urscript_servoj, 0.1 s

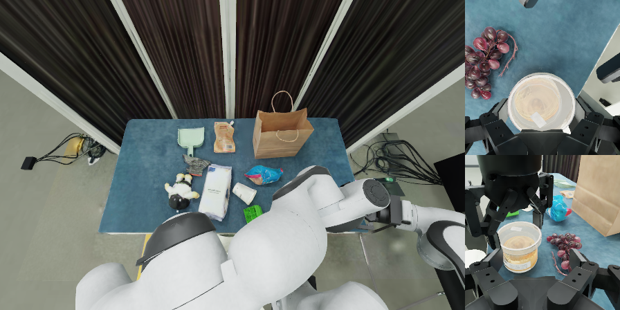R joints 43 -83 -106 -134 -28 106 -147, 319 -434 122, 22 87 -44, 97 -23 2, 85. L joints -59 36 -5 -98 3 134 -48, 304 -353 97, 0 0 -100, -88 -47 1, 81. Camera 200 -18 870, 39 3 -92, 4 -100 -1
servoj([0.7464, -1.4403, -1.8495, -2.3350, -0.4953, 1.8571, -2.5653]) # right
rq_move(0) # right
servoj([-1.0331, 0.6248, -0.0786, -1.7060, 0.0583, 2.3305, -0.8413]) # left
rq_move(12) # left

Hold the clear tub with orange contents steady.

servoj([1.0163, -1.4447, -1.8393, -2.0818, -0.4941, 1.7959, -2.5798]) # right
servoj([-1.0817, 0.8104, -0.0750, -1.3928, 0.0629, 2.1956, -0.8765]) # left
rq_move(132) # left
